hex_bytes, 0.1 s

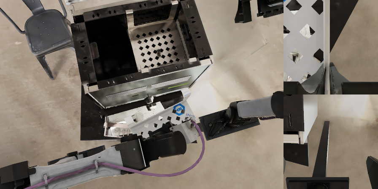R 319 543 355, -14 89 44, 96 1 27, 87. L 92 731 10, 57 77 28, 44 0 -90, 3. Camera 1121, 0 98 21, 100 0 0

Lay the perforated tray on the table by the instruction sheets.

80080080080080080000072B80F8F67CA7F8847FFF
